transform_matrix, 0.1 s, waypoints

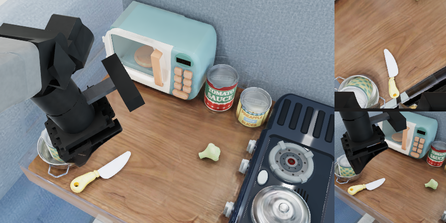R 207 60 95, 20 -12 -97, -56 -83 -1, 33. Camera 18 -218 623, 52 28 -81, 47 -88 0
matrix: 0.801 -0.565 0.200 0.207 -0.551 -0.825 -0.122 0.060 0.234 -0.012 -0.972 0.095; gripper: 0.033

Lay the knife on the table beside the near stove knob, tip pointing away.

matrix: 0.888 -0.402 0.223 0.207 -0.404 -0.914 -0.040 0.054 0.220 -0.055 -0.974 0.081; gripper: 0.034
